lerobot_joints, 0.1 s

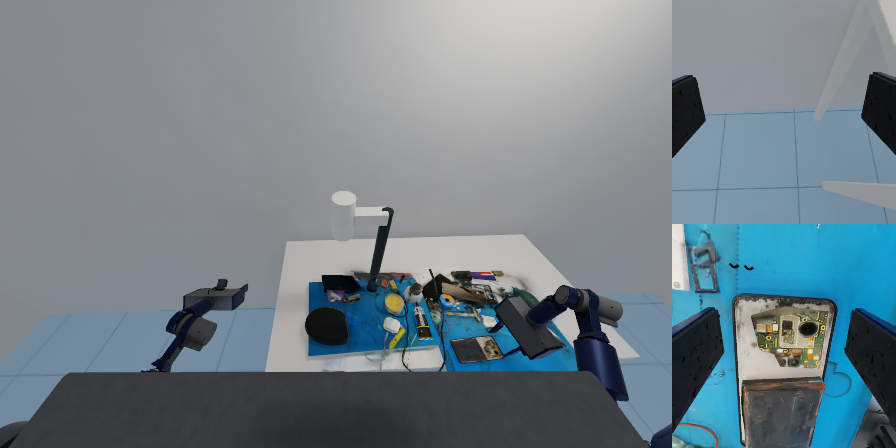R joints -96 62 120 -91 27 99 55, 379 -570 53, -1 0 -100, -99 -15 1, 67. L joints -76 -89 104 -104 18 46 -20, 560 389 96, 72 1 -69, 0 -100 -2, 86. Torso joints 692. Base. Camera 114 -2 844, 73 0 -68, 0 -100 0
{"right_j1.pos": -96.2, "right_j2.pos": 61.9, "right_j3.pos": 120.2, "right_j4.pos": -90.6, "right_j5.pos": 27.4, "right_j6.pos": 99.0, "right_j7.pos": 54.8, "right_grip.pos": 78, "left_j1.pos": -76.2, "left_j2.pos": -88.6, "left_j3.pos": 104.3, "left_j4.pos": -103.6, "left_j5.pos": 17.5, "left_j6.pos": 45.6, "left_j7.pos": -20.4, "left_grip.pos": 100, "t1.pos": 691.9, "forward.pos": 0.0, "left.pos": 0.0, "turn_left.pos": 0.0}

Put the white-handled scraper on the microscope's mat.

{"right_j1.pos": -96.2, "right_j2.pos": 61.7, "right_j3.pos": 120.5, "right_j4.pos": -91.2, "right_j5.pos": 27.5, "right_j6.pos": 99.5, "right_j7.pos": 54.9, "right_grip.pos": 77, "left_j1.pos": -76.2, "left_j2.pos": -88.6, "left_j3.pos": 104.3, "left_j4.pos": -103.6, "left_j5.pos": 17.5, "left_j6.pos": 45.6, "left_j7.pos": -20.4, "left_grip.pos": 100, "t1.pos": 691.9, "forward.pos": -0.2, "left.pos": -0.1, "turn_left.pos": 0.0}
